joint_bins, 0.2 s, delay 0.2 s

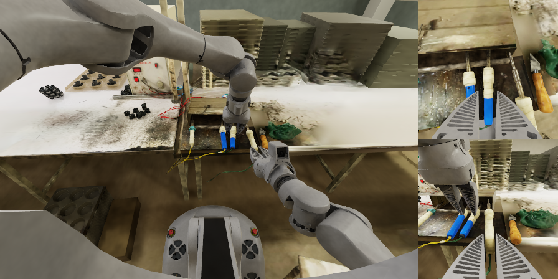R joints -116 -29 -13 -136 27 -27 -27, 256 -169 57, 92 8 -37, 9 -100 0, 21. L joints -13 -1 119 -63 -163 24 51, 371 -91 63, 37 -5 -93, -13 -99 0, 34. Camera -225 23 544, 75 0 -67, -1 -100 0

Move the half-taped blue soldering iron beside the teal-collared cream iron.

128 128 128 128 128 128 128 0 135 121 130 145 132 134 122 77
